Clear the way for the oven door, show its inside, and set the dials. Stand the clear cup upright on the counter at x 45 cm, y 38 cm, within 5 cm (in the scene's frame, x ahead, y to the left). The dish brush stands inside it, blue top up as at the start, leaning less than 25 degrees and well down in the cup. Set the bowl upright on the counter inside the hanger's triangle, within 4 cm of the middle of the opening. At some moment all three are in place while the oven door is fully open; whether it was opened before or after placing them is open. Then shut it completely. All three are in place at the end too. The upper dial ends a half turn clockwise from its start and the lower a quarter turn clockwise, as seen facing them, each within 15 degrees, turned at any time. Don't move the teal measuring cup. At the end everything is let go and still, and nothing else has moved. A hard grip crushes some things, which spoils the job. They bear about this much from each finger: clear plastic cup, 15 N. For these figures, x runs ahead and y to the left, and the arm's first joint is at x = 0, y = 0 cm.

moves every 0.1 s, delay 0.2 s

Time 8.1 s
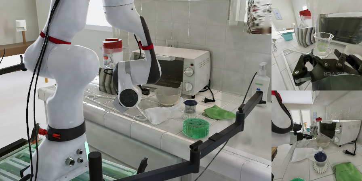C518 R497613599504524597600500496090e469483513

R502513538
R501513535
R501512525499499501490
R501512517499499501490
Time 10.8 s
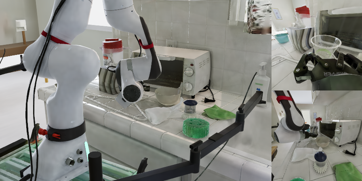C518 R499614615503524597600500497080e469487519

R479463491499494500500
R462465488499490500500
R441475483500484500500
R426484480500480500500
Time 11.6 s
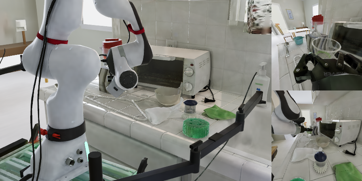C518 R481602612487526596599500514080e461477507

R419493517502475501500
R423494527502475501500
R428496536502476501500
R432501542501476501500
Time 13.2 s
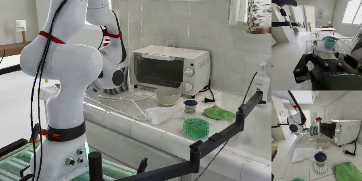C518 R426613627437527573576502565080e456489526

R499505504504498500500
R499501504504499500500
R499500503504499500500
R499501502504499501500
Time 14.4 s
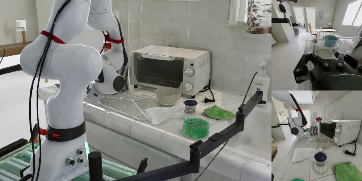C518 R425616628437524573576500565080e458492530

hold
hold
R512495485500500500510
R524490471500500500510
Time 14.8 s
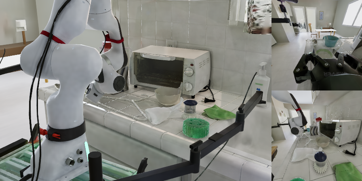C518 R425616628436524573575500566080e459492530

R538481459502496495505
R547471451505493489500
R549461453511487480500
R546454457515482473500
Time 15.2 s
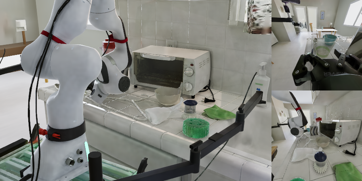C518 R432616622434525571573498568089e461490527

R544454460517478469500
R544456462518476468500
R547462461518476467500
R551468461518476467500
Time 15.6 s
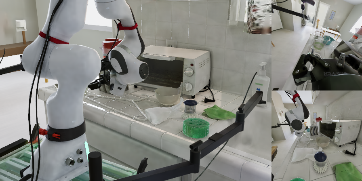C518 R447606611428533561554471579088e463482516

R555473461518475467500
R558476462517474467500
R561479464517473468500
R563481465517472468500
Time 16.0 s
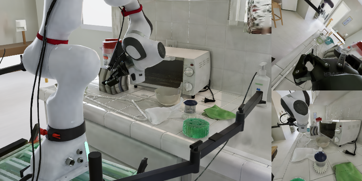C518 R461598601427546550522446581088e462477505

R564484466516471469500
R565485465515470470500
R566488465514469470500
R567490466513468471500
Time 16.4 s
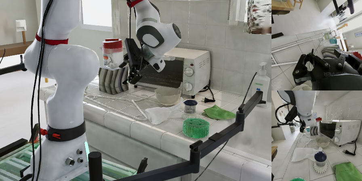C518 R484594588434566537473434570088e463474498

R568492466512467471500
R569495467511466471500
R570498467509465471500
R570500468508465471500
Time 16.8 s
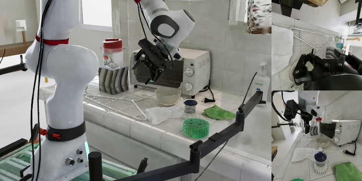C518 R505593576446581525434441546088e464473495

R570502469506464472500
R570503469505463472500
R569506470502462473500
R568508471500462473500
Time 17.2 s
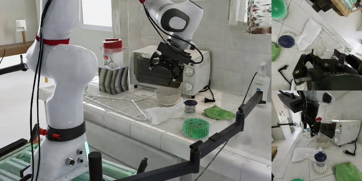C518 R526594564465593513408463514088e465473493

R566511472498462474500
R565513473496461475500
R544510482497472483500
R523507492499484491500
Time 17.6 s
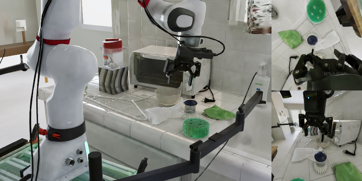C518 R547597553489599503403490477088e466474493

R509502500501492496500
R504499503502496497500
R503498503502497498500
R502498503502498498500
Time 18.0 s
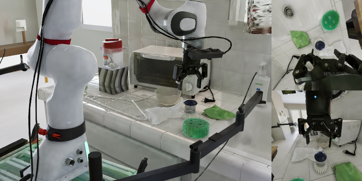C518 R555599549498600498408498461088e468474495

R500498502
hold
R498499501
R497499501
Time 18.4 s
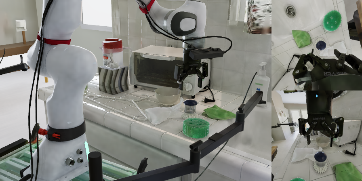C518 R556599550500600499409500459088e468474495

R497498501
R497498501
R498498501
R499498500
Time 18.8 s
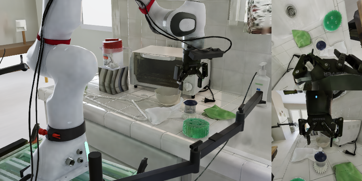C518 R556599550500600500409500459088e468474495

hold
hold
hold
hold
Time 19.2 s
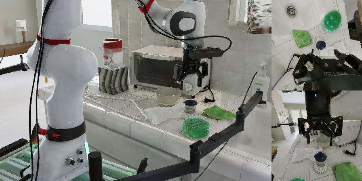C518 R556599550500600500409500459088e468474494

hold
hold
R502513501
R505526501
R507537501
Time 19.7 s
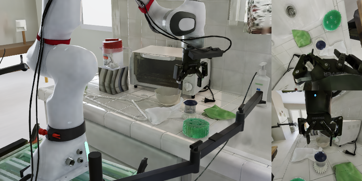C518 R555599550500600500409500459088e468474494

R508544501
R508541501
R507535501
R506526502
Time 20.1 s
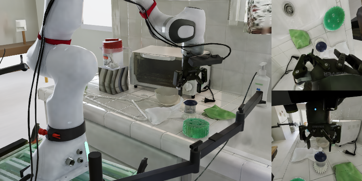C518 R555607550500600501409500459088e470476497

R505520503
R504513504
R504509504
R504507503500500500460
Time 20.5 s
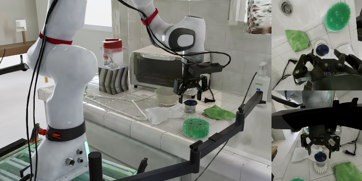C518 R556614549500600500409500459088e473478501

R504506503500500500460
R504506503500500500460
R504505503500500500460
R504504502500500500465
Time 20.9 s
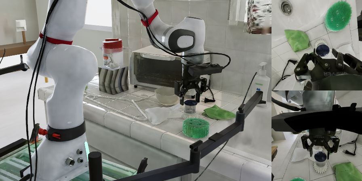C518 R556614549500600500409500459070e473479502

R504502502500500500472
R503502502500500500472
R502502501500500500472
R501502501
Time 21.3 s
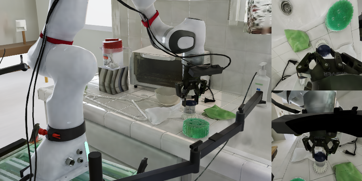C518 R557615550500600500409500459058e474479502

hold
R504487496
R507472493
R506452492
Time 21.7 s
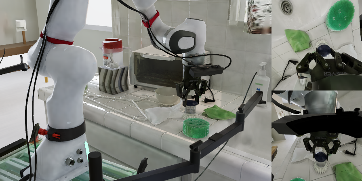C518 R557615550500600500409500459058e475479502

R502435491
R489421496
R478415501
R453431513498503500490
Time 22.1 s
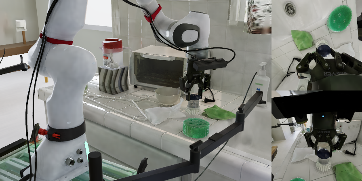C518 R560609551500600501409501459058e474478500

R432450524498504500490
R415470533497505500490
R407483535497505500490
R406488532497506499490
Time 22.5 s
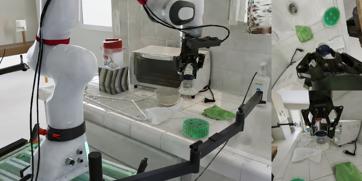C518 R554589556500600503409501459058e465473492

R409489530497506499490
R412487528497507498490
R414486528498507498490
R416486528498507498490
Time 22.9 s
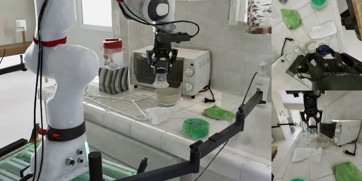C518 R524587574498600502407499462058e456470489

R417486528498507498490
R418486528498507498490
R419486529498507498490
R421486531498507498490
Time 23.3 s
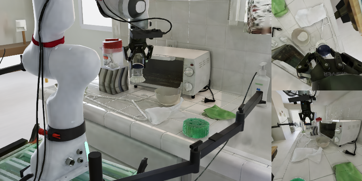C518 R498585588498600502406499466058e451470488

R422485533497507498490
R424486536497507498490
R426489539497507498490
R431493539497506498490
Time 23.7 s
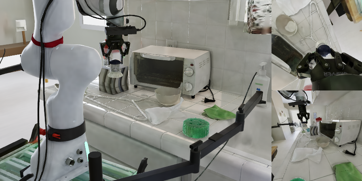C518 R472582600498600503405499469058e448470491

R436497537497505498490
R443501535497505497490
R448503533497504496490
R451505531497504496490
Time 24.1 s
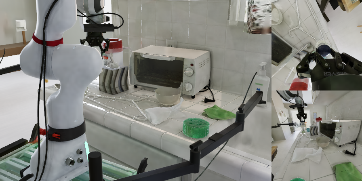C518 R448581612497600503404498472058e446472498

R453505530497503496490
R470502521497503496490
R487499511497503495490
R501496503497503495490
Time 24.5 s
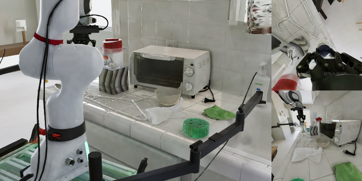C518 R432584621496600502404497473058e445475507

R507493499498503495490
R508492496498503495490
R508492495498502495490
R506493495499502495490
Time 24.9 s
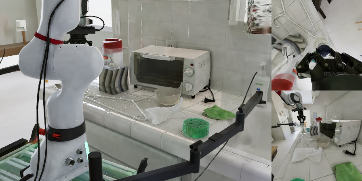C518 R427585625496600501404496474058e445478512

R504495496500501497490
R502497496
R501498496
R501498496
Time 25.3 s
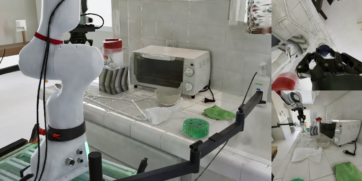C518 R429584625499600500403499475058e444478512

R501499497
R501500497
R500501497
R500502497
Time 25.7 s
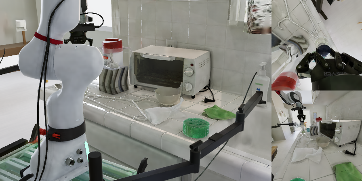C518 R429583624500600500403500476058e444478511

R500502498
hold
hold
R499500502
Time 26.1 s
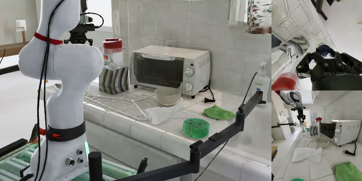C518 R429584623500600500403500476058e444477511

R499500503
R499500503
R499500502
hold
hold
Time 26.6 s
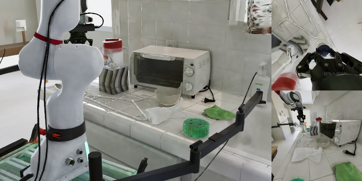C518 R429583623500600500403500476058e444477511

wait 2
R499512501
R499524501
R499532501
R500537502
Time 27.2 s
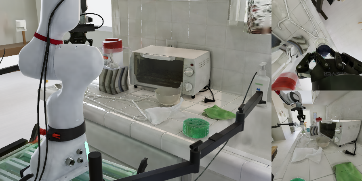C518 R429584623500600501403500475058e444477511

R500532503
R501526504
R501519505
R501515505
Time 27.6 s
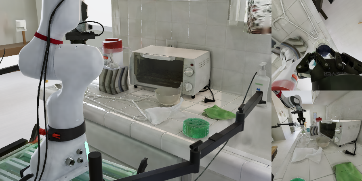C518 R429593623499600500403499475058e444479513

R501511504
R501508504
R501507504
R501507503
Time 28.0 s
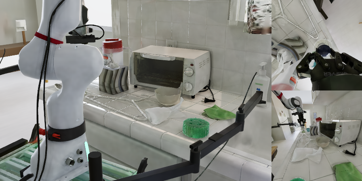C518 R429596623499600501403499475058e445479515

R500508503499501499518
R500508503499501499518
R500507503499501499518
R500505504499501500510
R500501504
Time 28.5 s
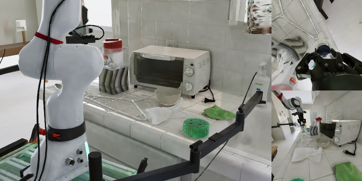C518 R429597623500600500403500475070e445480515

R500498504
R500496503
R500497501
hold
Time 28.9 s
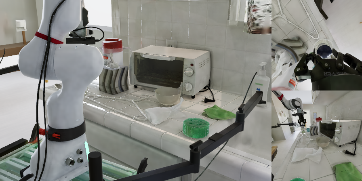C518 R429599623500600500403500476076e445481517

R500499498
R500500497
R500500497
hold
hold
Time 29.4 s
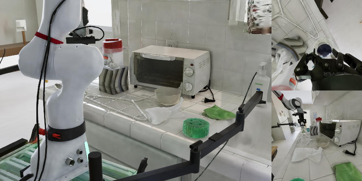C518 R429598624500600500403500476076e445481517

R500481499
R501462499
R521456493
R541457485
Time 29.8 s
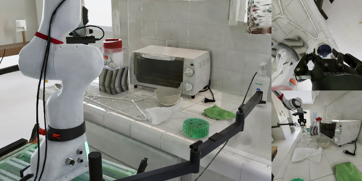C518 R429598624500600499403500476076e445481517

R563472476502502500500
R577487470502503500500
R582502464503509499494
R580509463505514498494
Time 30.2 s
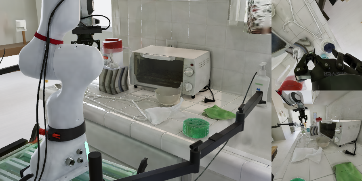C518 R441586623503600500402502479076e446477511

R577513464507519497490
R576514465509523495494
R576515465510526493489
R577515466510528491494
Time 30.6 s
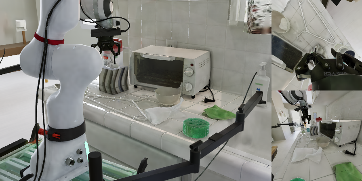C518 R468588615506600501400506495066e450475505

R577514466510529491490
R576514467510529491494
R573516469510527492489
R570518470509525492494
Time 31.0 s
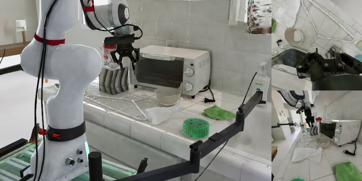C518 R493593607515599505404514525054e453474502

R559527475507517495495
R549535481505510497500
R529530489504504499500
R514520495503501500500
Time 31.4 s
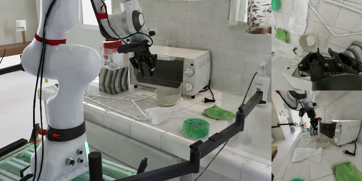C518 R514597600524597507414518547046e457474502

R503510499
R499502501
R498499501
R498499501
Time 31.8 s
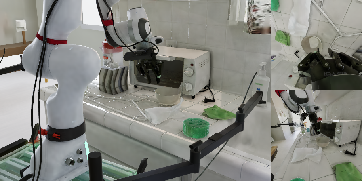C518 R521605597525597507416518551046e461476506

hold
R498501498
R498501497
R498500497
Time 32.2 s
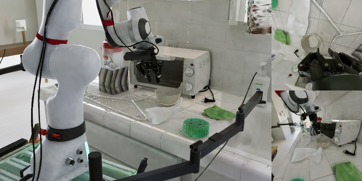C518 R521605598525596509416517551046e461476506

R499498498
R499497498
R500497499
R500498499
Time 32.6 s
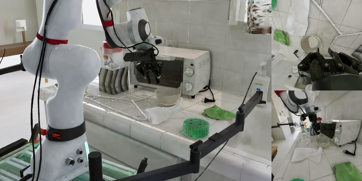C518 R521605597525596509415517550046e461476505

hold
hold
hold
hold
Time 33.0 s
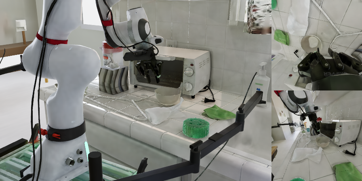C518 R521605597525596509415517550046e461476505

R505514501
R510527503
R512537505
R514544507
R513540509
R513533510
R512521511
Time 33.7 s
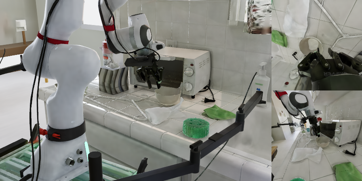C518 R522611596524597509415517550046e463478508

R511512511
R510506510
R509504509
R508504507500502498460
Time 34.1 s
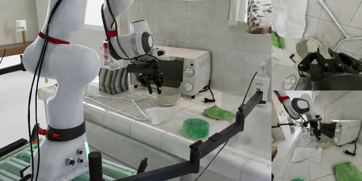C518 R523618596524597509414516549046e465481512

R504504504500501499460
R501504503500501499460
R498502502500500500468
R498500500500500500478
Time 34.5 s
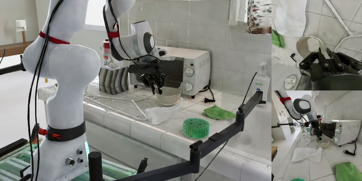C518 R526619598525596509415517551027e466483514

R499498499500500500487
R499499498500500500493
R497500497500500501494
R497500497500500501494
